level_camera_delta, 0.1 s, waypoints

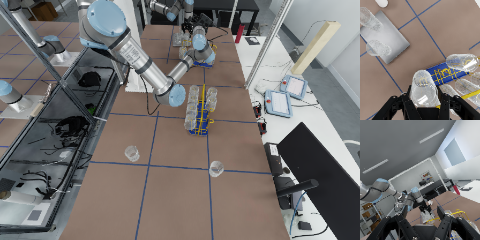R 133 478 1181, 6 0 100, 87 50 -6, 88. L 84 781 1582, 0 100 0, 78 0 -63, 71. Camera 1004, 1 82 57, 100 -1 0

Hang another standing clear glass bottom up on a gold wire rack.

R500500500500500500499 L499527501501500500470
